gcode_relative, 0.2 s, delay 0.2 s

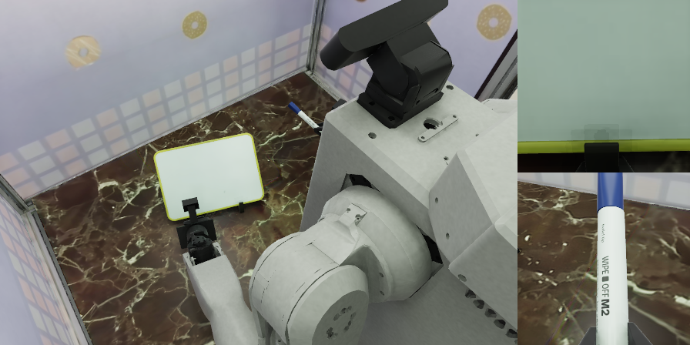R 425 -255 197, 89 23 -39, 26 -97 1, 15. L 466 172 14, 75 -27 -61, -33 -94 0, 13. Camera -86 367 1030, 47 -37 -80, -59 -81 2

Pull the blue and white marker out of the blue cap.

T1 G91 G1 X0.1 Y0.3 Z-1.2 A0.0 B0.0 C0.0 S0.0
T2 G91 G1 X0.0 Y0.0 Z0.0 A0.0 B0.0 C0.0 S0.0
